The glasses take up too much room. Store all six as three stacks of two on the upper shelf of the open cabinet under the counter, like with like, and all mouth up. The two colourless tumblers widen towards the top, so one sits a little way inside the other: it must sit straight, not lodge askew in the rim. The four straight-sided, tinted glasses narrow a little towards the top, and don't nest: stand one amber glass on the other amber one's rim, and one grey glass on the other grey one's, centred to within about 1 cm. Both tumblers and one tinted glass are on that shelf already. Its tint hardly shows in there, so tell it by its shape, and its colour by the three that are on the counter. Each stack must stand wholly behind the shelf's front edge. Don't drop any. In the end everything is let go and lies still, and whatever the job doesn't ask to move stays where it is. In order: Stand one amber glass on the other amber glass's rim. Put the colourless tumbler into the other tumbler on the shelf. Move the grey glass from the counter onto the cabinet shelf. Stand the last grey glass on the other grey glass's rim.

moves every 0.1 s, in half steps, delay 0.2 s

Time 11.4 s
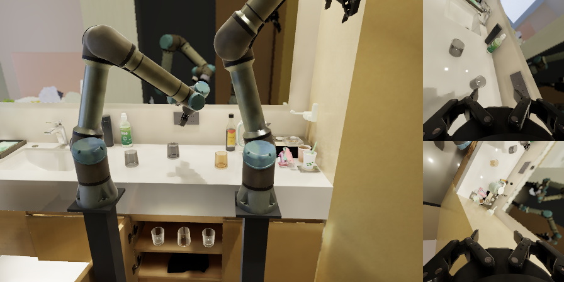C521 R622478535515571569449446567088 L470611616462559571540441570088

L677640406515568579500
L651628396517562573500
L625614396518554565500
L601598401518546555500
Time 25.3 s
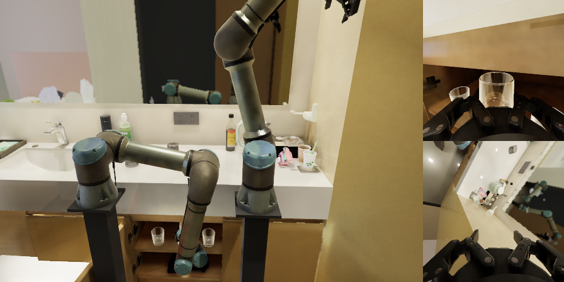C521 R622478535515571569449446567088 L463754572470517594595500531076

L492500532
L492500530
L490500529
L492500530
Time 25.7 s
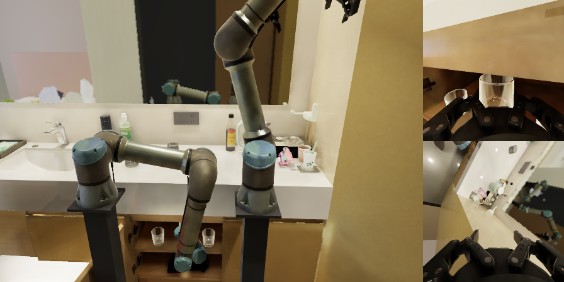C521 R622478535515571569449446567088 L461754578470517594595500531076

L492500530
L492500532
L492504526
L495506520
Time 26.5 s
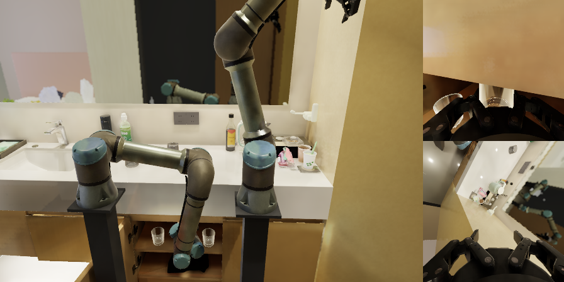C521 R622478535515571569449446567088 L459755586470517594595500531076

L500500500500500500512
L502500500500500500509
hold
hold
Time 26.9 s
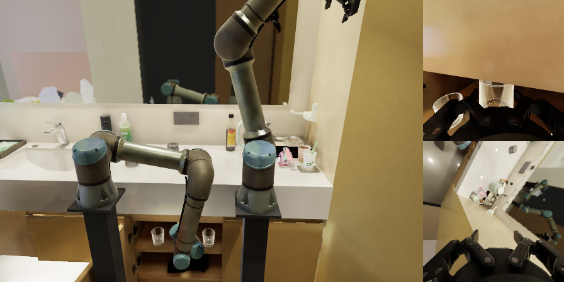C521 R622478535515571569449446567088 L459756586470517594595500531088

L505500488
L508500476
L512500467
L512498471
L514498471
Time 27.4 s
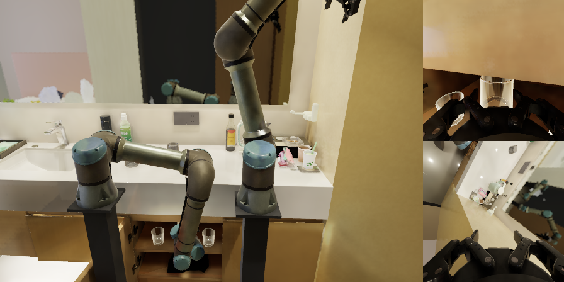C521 R622478535515571569449446567088 L460756582470517594595500531088

L512498471
L514498467
L514498467
L514498467
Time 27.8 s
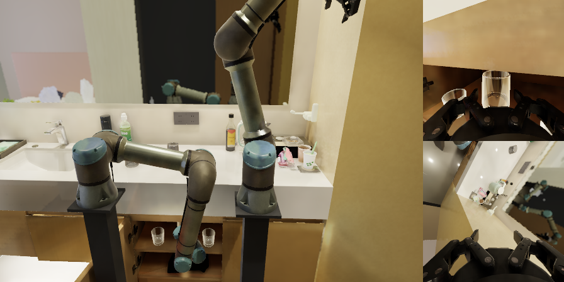C521 R622478535515571569449446567088 L461756577470517594595500531088

L512498469
L514498469
L512498473
L512498473
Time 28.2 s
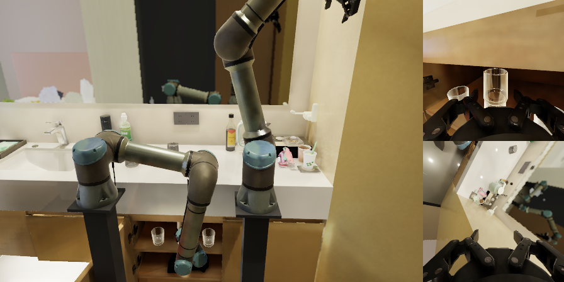C521 R622478535515571569449446567088 L463756572470517594595500531088

L512498473
L514496469
L514494471
L511494481
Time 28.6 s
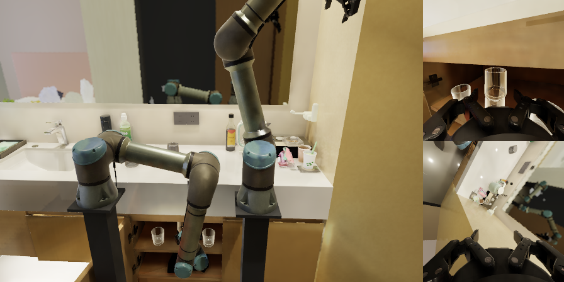C521 R622478535515571569449446567088 L465756567470517594595500531088

L509490483
L509486479
L510482473
L510480473
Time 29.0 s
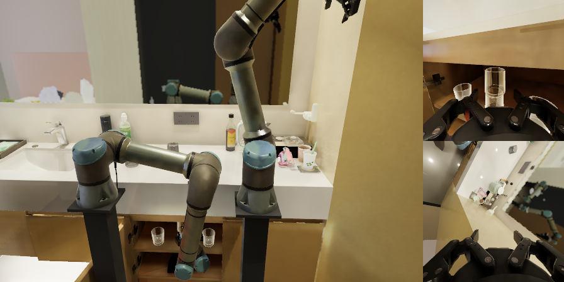C521 R622478535515571569449446567088 L466755564470517594595500531088

L510480473
L512480475
L512482475
L510482477
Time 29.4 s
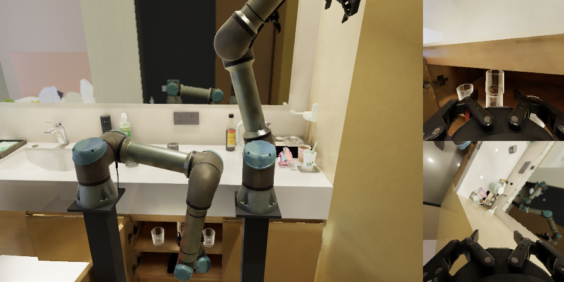C521 R622478535515571569449446567088 L467751558470517594595500531088

L507488482
L505492492
L504498498
L504498498
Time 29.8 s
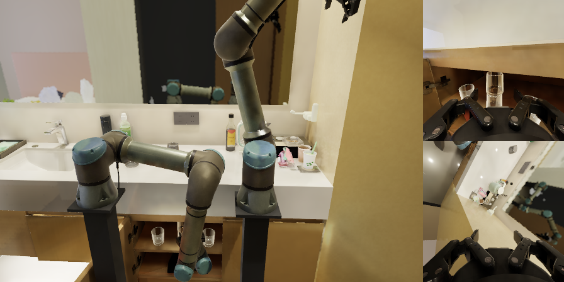C521 R622478535515571569449446567088 L468749556470517594595500531088

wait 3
L478518504
L419560519
L339608537500502500500
L284626552
L278608553500504502500
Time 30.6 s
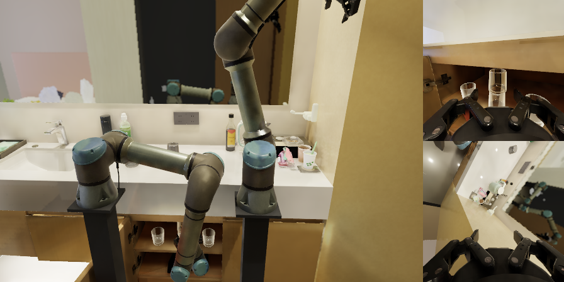C521 R622478535515571569449446567088 L457758558470518594595499531088

L335568539
L416528520
L476506506
L496500502
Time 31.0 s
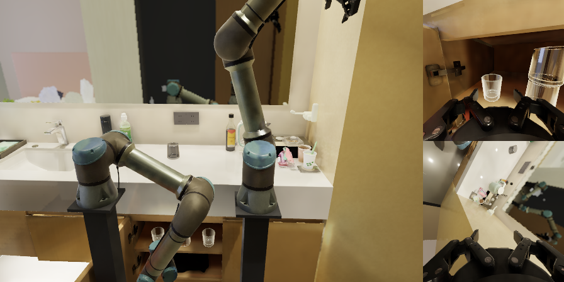C521 R622478535515571569449446567088 L428772565471518594596500529088

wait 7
L497502510
L493504520
L490508529
L490508529
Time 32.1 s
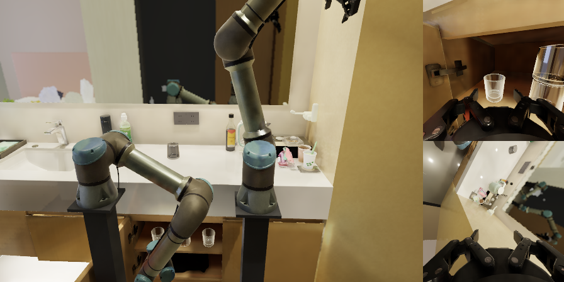C521 R622478535515571569449446567088 L426773567471518594596500529088

L490508529
L490506527
L490508527
L492508530
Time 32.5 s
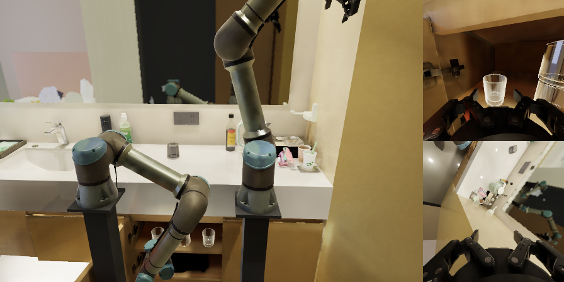C521 R622478535515571569449446567088 L424774572472518594596500529088

L490508529
L490506529
L490506527
L490508529
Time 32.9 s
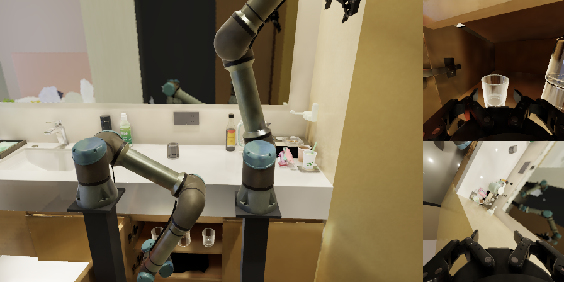C521 R622478535515571569449446567088 L422775577472518594596500529088

L490508529
L490508529
L490506527
L490508527
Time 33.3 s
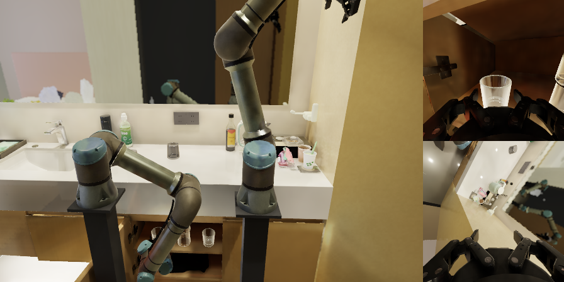C521 R622478535515571569449446567088 L421777582472518594596500529088

L493504518500500500462
L497502508500500500462
L500498500500500500463
L502500500500500500478
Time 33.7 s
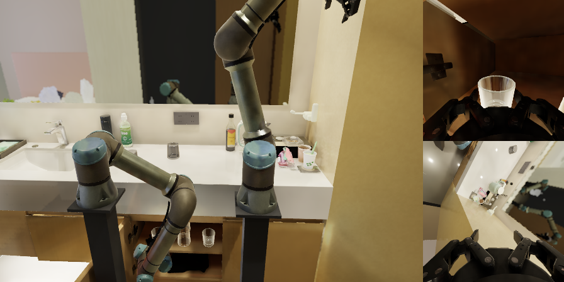C521 R622478535515571569449446567088 L419778586471518594596500529073

L502500500500500500479
L502500500500500500479
L502490496500500500479
L505478492
L507472484
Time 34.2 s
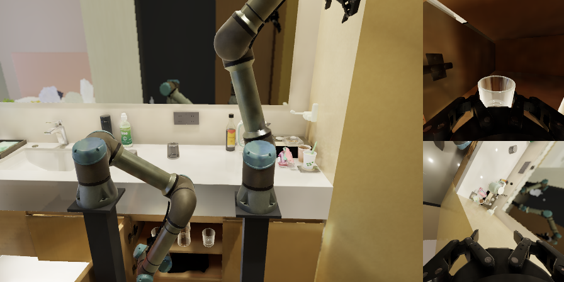C521 R622478535515571569449446567088 L419777586471517594596500529071

L509476481
L510484477
L510490477
L507494480
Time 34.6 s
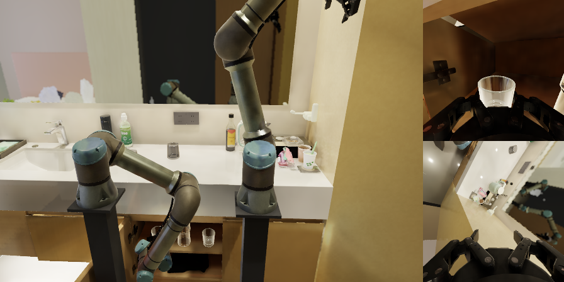C521 R622478535515571569449446567088 L420773583471517594596500529071

L507494482
L505494484
L507496484
L505496486
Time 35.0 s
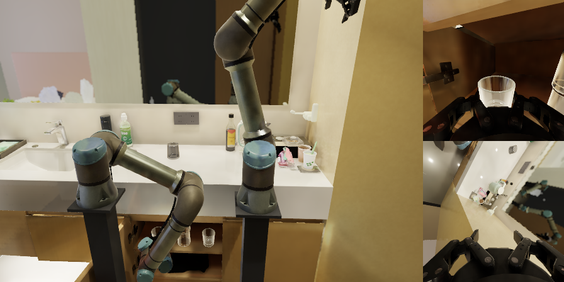C521 R622478535515571569449446567088 L421772579471517594596500529071

L505496488
L505496488
L505496488
L505496490
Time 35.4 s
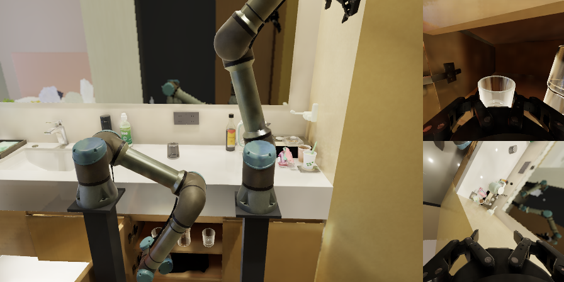C521 R622478535515571569449446567088 L422771577471517594596500529071

L503496492
L505498492
L503498492
L504498494
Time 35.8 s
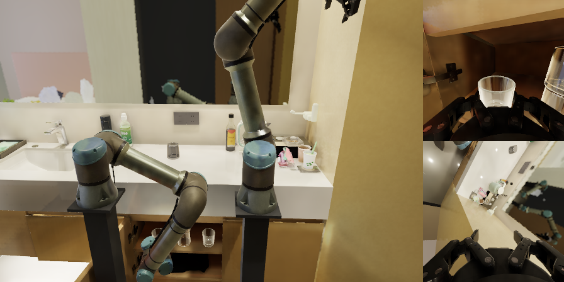C521 R622478535515571569449446567088 L422771575471517594596500529071

L502498496
L504498494
L502498494
L502498494
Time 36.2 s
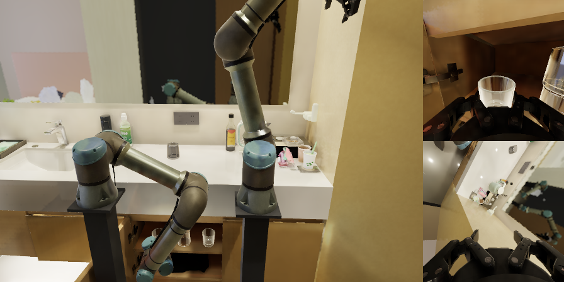C521 R622478535515571569449446567088 L423771574471517594596500529071

L502498494
L502498494
L502498494
L502498496
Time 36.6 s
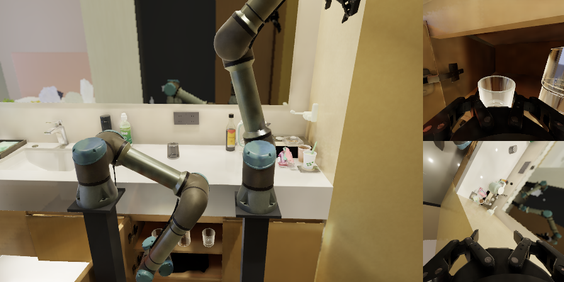C521 R622478535515571569449446567088 L423771573471517594596500529071

L502498494
L502498494
L502498496
hold
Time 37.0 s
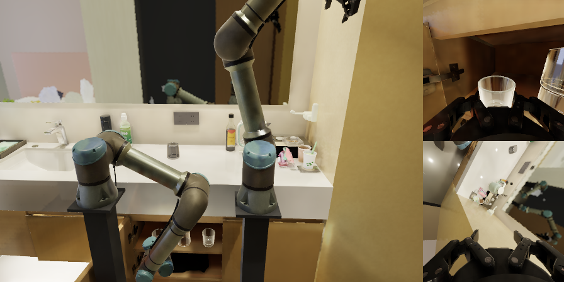C521 R622478535515571569449446567088 L423770573471517594596500529071

hold
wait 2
L520500493500508500490
L570500479500526500490
L629500453500550500490
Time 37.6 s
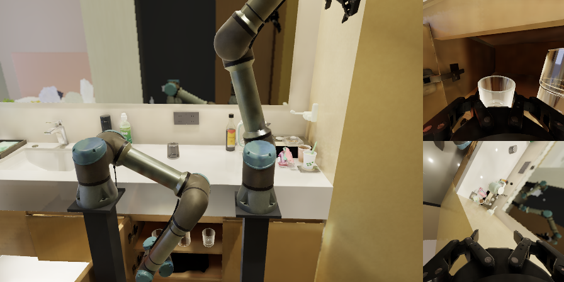C521 R622478535515571569449446567088 L424770572472517594596500528071

L659500431500562500490
L652498420500562500490
L605496437500544500490
L548498467502522502490
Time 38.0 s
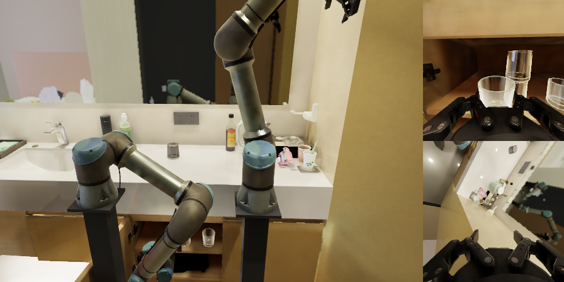C521 R622478535515571569449446567088 L449770561505518598600499495071

L509500493
hold
hold
hold
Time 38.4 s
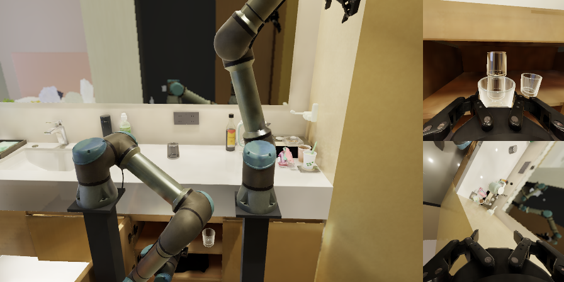C521 R622478535515571569449446567088 L455770557514517598599500486071

L510494503
L518490505
L528484508500502500490
L530484506
L530482506
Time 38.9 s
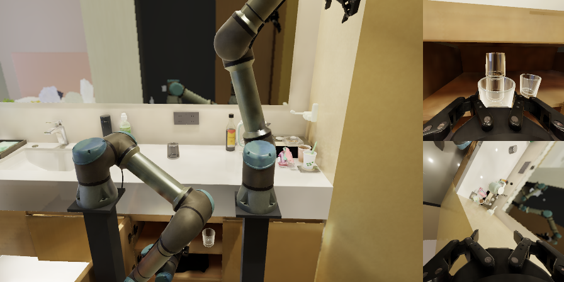C521 R622478535515571569449446567088 L458768558514517598599500486071

L530484506500502500490
L530482506
L530484506
L528484506500502500490
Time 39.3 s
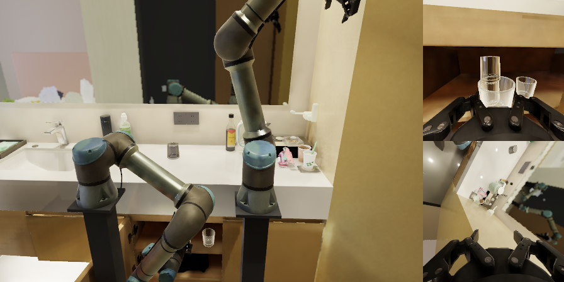C521 R622478535515571569449446567088 L463765559516517597599500484071

L526486506
L526486506
L524486508
L530484506500502500490
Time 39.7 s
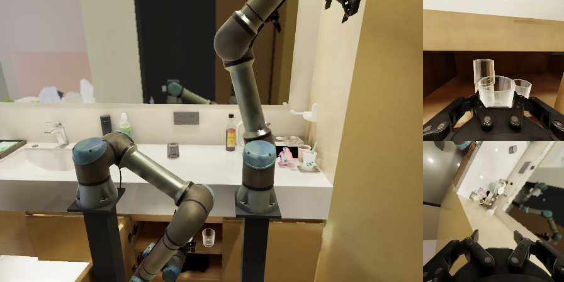C521 R622478535515571569449446567088 L468763560517517597599500483071

L532482506
L532484506
L528484508
L530484506500502498490
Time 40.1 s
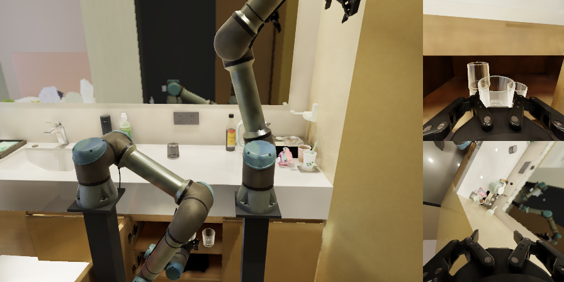C521 R622478535515571569449446567088 L473760561518517597598501482071

L526486504
L524488508
L523488510500502502490
L529486512
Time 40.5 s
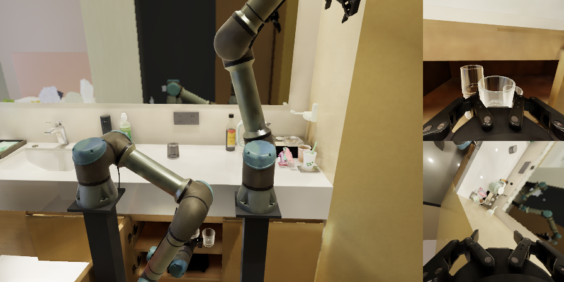C521 R622478535515571569449446567088 L477757562519517597598500481071

L523490512
L521492513
L521492515500502500490
L525494518
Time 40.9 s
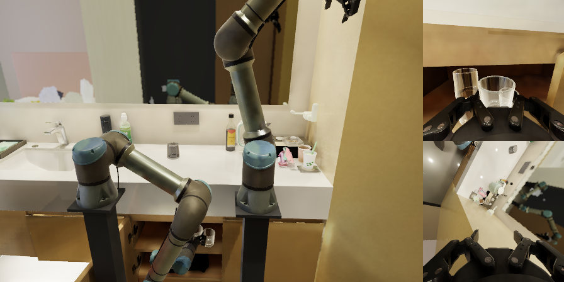C521 R622478535515571569449446567088 L482755564519517597598500480071

L523496520
L523498522
L520498523
L520500525500502500490
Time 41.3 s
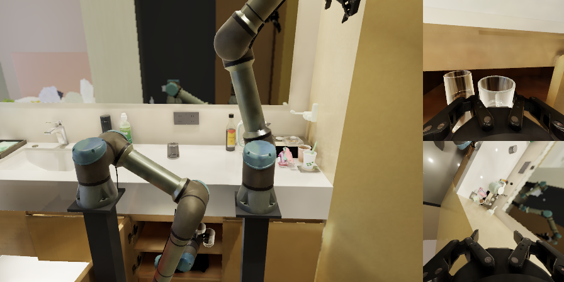C521 R622478535515571569449446567088 L487754568520517596598500479071

L518500523
L518502523
L518502523
L520502525500502500490
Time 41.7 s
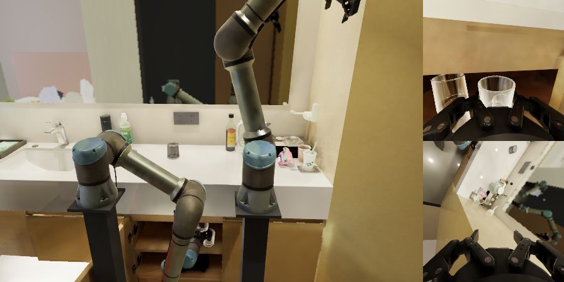C521 R622478535515571569449446567088 L490754572521517596598500479071

L520500525
L520500525
L520502525
L520502525498502500490
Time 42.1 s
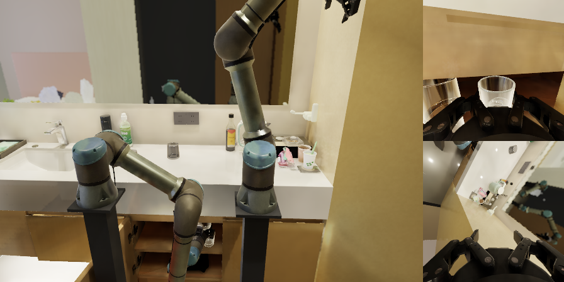C521 R622478535515571569449446567088 L494754576522517596597500478071

L517502521
L515500521
L521498521
L515504519
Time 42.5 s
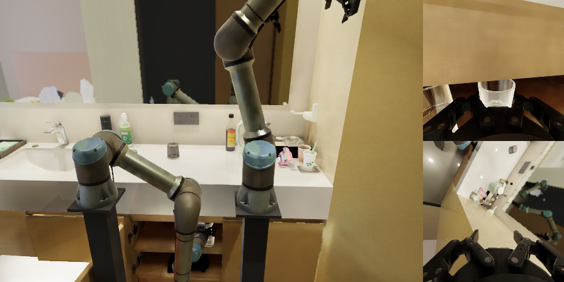C521 R622478535515571569449446567088 L497754580523518596597500477071

L509510511
L502516504
L500514502
L500514500
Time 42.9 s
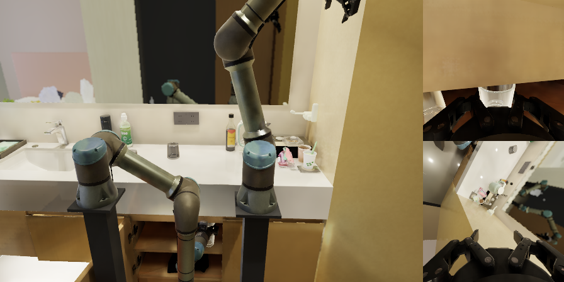C521 R622478535515571569449446567088 L500755583523518596597500477071

L500514500
L500518500
L498520500
L498522500
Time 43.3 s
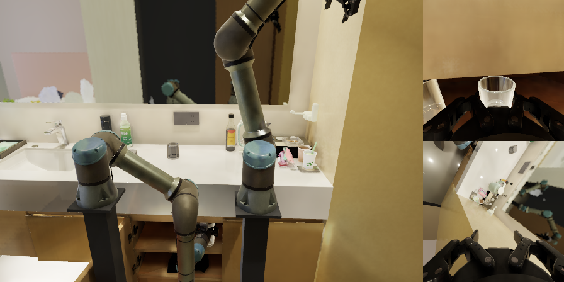C521 R622478535515571569449446567088 L500757583523518596597500477072

L500522500
L500524500
L500524500
L498524500
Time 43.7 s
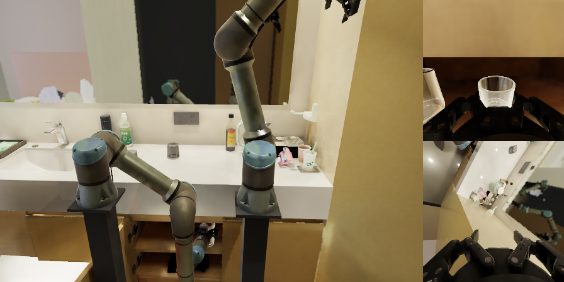C521 R622478535515571569449446567088 L500760583523518596597500477071

L500522500
L500514500500502500517
L500506500500502500517
L498502500500502500517
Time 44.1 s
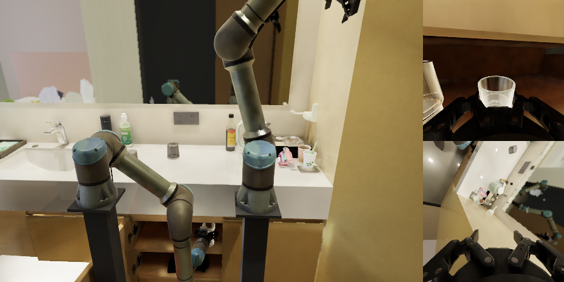C521 R622478535515571569449446567088 L500764583523518596597500477071

L498502500500500500511
hold
hold
L497502488
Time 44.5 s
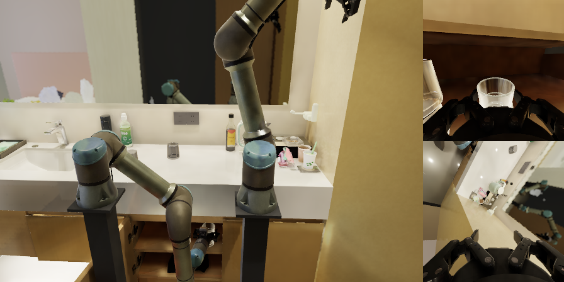C521 R622478535515571569449446567088 L500765583523517596597500476088

L494502476
L492500467
L498496470
L498496470
L496498468
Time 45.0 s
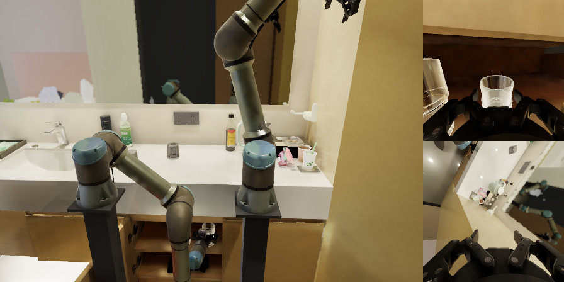C521 R622478535515571569449446567088 L498765578523518596597500476088

L496498466
L496498466
L498498466
L496498466
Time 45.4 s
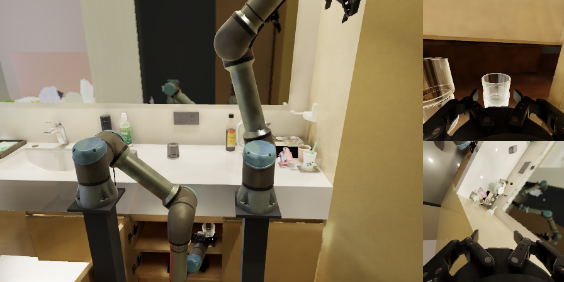C521 R622478535515571569449446567088 L496765573523518596597500476088

L496498468
L496496470
L498494472500498500500
L498492472
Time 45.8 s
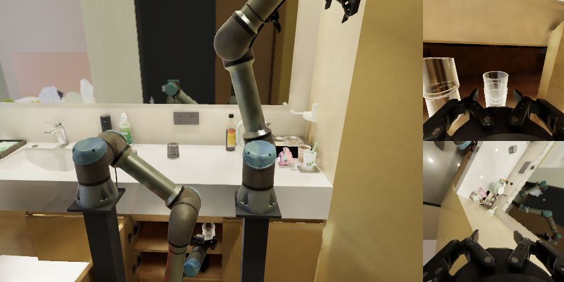C521 R622478535515571569449446567088 L495765567523518596597500476088

L499494480
L499490480500494498500
L497486478500490500500
L498476472500486498500
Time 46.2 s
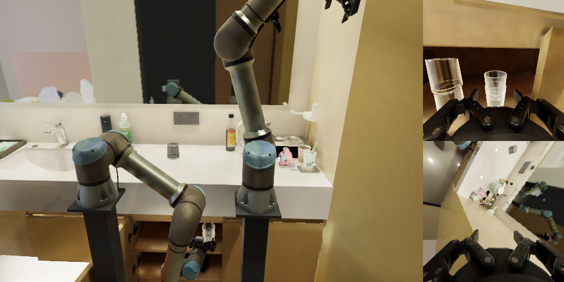C521 R622478535515571569449446567088 L494765564522518596597500478088

L498478472500488498500
L498478472500486498500
L498482472500488500500
L498480474500488498500
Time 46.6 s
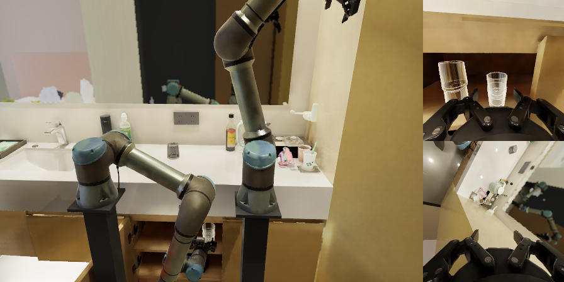C521 R622478535515571569449446567088 L493761559513517598599500486088

L496482474500488498500
L499486482500492498500
L503494490
hold
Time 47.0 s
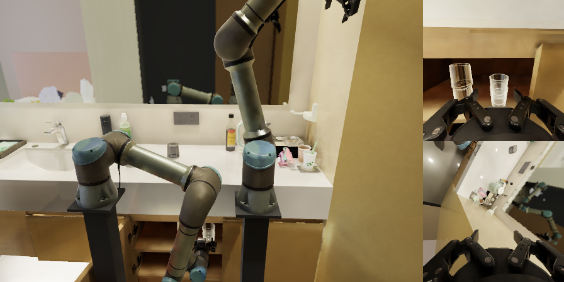C521 R622478535515571569449446567088 L492758555507517598600500493088

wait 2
L504494498
L511476491498498500500
L521448481496494502500
L532416472494490502500
